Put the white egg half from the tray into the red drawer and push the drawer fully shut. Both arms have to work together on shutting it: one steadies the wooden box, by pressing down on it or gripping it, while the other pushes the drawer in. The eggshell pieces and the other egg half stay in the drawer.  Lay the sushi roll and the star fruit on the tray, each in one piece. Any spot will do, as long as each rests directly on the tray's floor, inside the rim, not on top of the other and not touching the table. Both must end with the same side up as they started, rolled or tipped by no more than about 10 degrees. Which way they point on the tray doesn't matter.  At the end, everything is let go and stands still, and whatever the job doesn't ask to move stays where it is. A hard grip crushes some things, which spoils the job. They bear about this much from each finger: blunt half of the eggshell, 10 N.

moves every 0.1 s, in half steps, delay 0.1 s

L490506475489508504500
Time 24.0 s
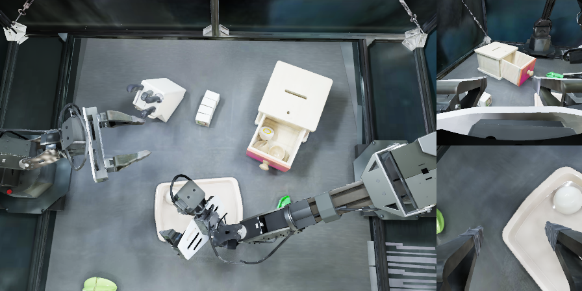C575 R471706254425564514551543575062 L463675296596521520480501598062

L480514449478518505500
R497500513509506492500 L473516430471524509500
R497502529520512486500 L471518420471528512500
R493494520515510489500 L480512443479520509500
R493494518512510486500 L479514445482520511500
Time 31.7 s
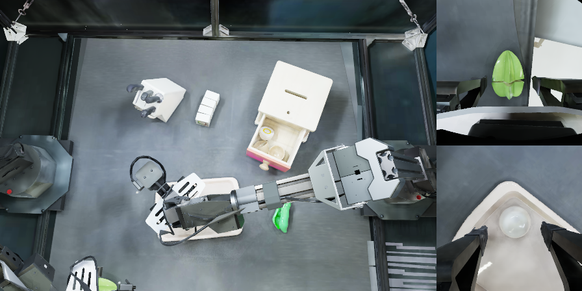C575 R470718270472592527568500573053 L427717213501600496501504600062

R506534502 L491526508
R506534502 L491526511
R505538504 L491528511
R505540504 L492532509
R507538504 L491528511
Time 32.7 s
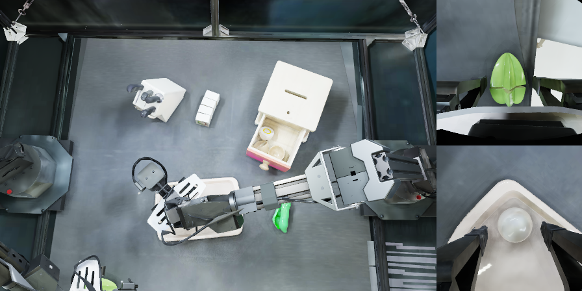C575 R470722271472592527568500573053 L427721213501600496501504600062

R505524504 L491514511
R505524504 L494510508
R505524504 L496508505
R505524504 L497504500
R505518504 L497504500
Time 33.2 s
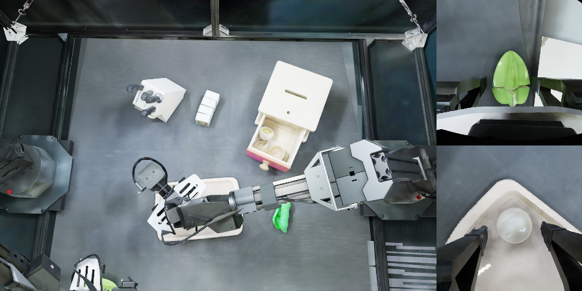C575 R470724271473592527568499573053 L426722214500600497501503600062

R502510501
R501506498
R501504498
hold
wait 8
R500500500500500500477 L499500502500500500479
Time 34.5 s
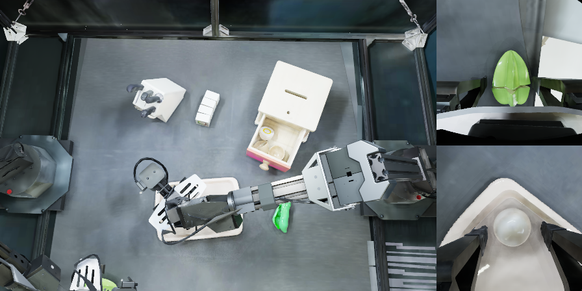C575 R471725271474593527569498573053 L426722214500600497501503600062

R499500502500500500477 L500500500500500500479
R500500500500500500487 L500500500500500500488
R498500499500500500493 L501498498500500500492
R498500499500500500493 L502500501500502500492
R499500502500500500493 L500500500500500500492
R491470498499500504490
R484440497498500506490
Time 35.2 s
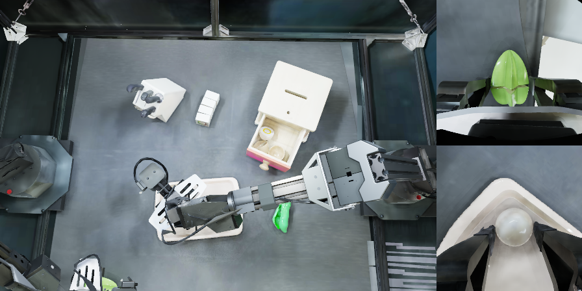C575 R471725271474593527569498573037 L426722215500600498501503600049

R480426496498502509490
R495408503497514510490
R515400510498526509490
R516420509496524507490
R531438516499524504490 L506470492497500497490
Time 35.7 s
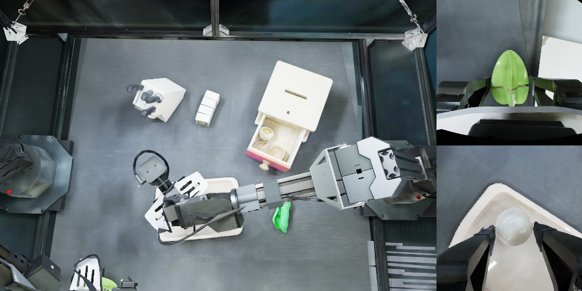C575 R472713273476593529577500563037 L426722215500600498501503600049

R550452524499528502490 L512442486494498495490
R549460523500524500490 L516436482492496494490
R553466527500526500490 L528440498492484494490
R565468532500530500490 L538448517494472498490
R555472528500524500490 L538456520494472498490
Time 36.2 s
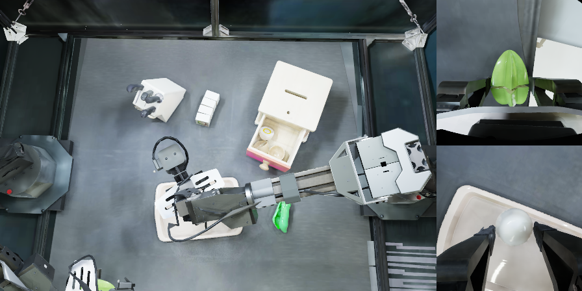C575 R484708277484593534589499546037 L428715215501600497494503600049

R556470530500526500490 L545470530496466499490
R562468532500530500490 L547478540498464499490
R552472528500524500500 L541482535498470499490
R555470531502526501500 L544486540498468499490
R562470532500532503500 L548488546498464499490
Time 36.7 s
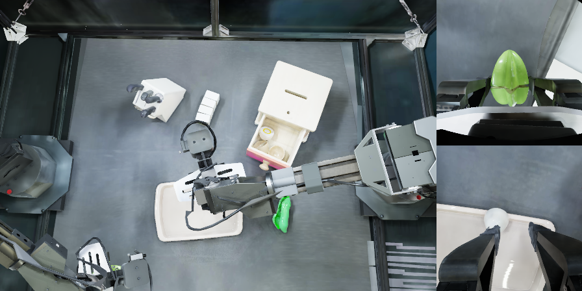C575 R496704283492593536596498527027 L436712223500600497471503596049

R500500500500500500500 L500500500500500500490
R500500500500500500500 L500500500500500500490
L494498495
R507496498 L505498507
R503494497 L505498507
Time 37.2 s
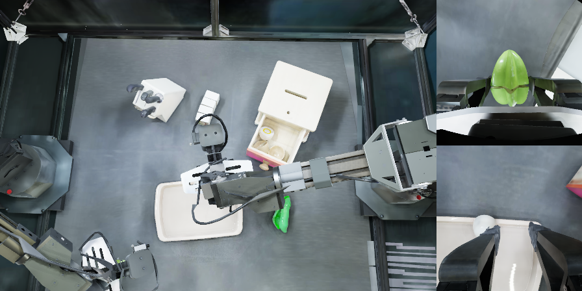C575 R498703285494593537598498521027 L437712225500600497467503594049

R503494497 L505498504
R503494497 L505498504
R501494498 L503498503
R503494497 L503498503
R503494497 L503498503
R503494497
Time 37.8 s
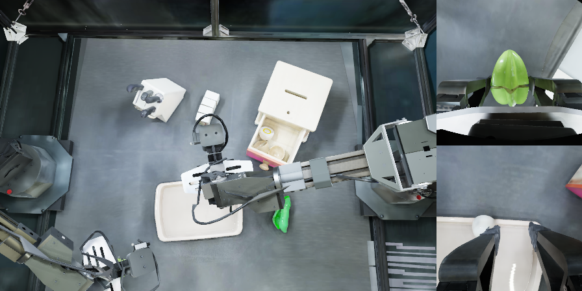C575 R498703285494593537598498521027 L438712225500600497466502594049

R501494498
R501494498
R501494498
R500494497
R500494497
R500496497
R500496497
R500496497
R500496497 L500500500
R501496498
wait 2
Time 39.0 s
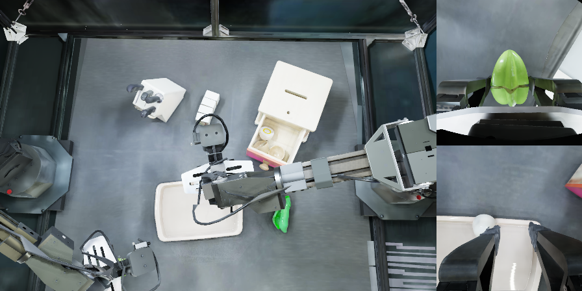C575 R499702285494593537598498521027 L438712225500600497466502594049

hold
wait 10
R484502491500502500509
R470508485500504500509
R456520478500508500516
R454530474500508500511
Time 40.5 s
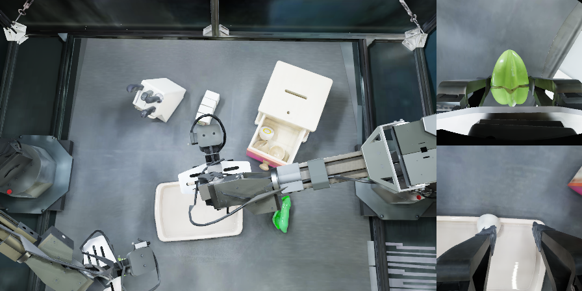C575 R495703283495593537598498518040 L438712225500600497466503594049

R461528478500506500506
R472530484500506500508
R478530489500506500508
R484530491498504499505
R487524491500504500500
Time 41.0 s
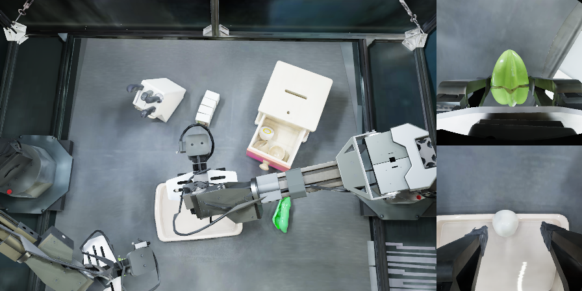C575 R490708281497593537599498514053 L438712225500600497465503594049

R488520492
R490518494499502502505
R490520494499502502505
R492522494
R494522495
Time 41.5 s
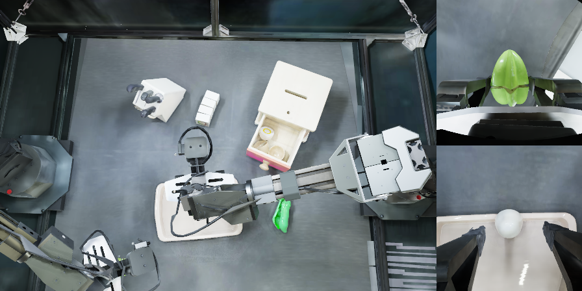C575 R489711280497593537599498512058 L438712225500600497465503594049

R495518496
R495514496
R498512496
R498510499
R498510499
R497510497
R497510497
R498510496
R498510496
R498510499
R497510497
R498510496
R498510496
R498510499
R498510496
R497526495
R495538496
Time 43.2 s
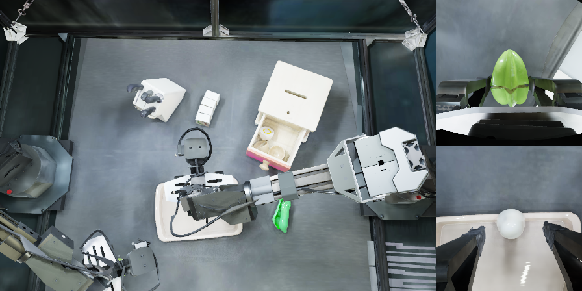C575 R489712280497593537599499512058 L438712225500600497465503594049

R495544493
R498532496
R501530498
R503530497
R503532497
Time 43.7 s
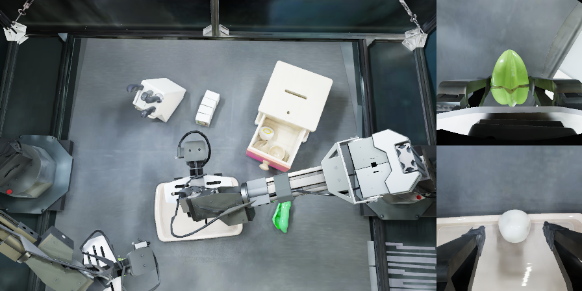C575 R488717280496593537599499512058 L438712225500600497465503594049

R503526497
R503526497
R503528497
R501530498
R501524498
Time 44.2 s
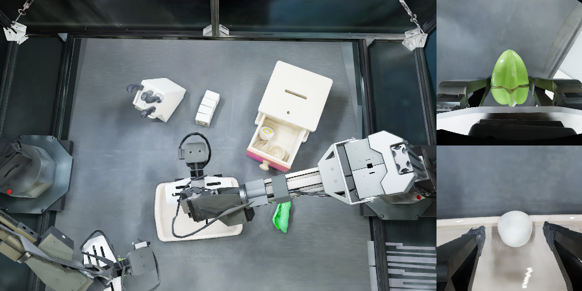C575 R488721279496593537599499512058 L438712225500600497465503594049

R501518498
R503514497
R503514497
R503514497
R503514497
R503512497
R503512497
R503512497
R501508498
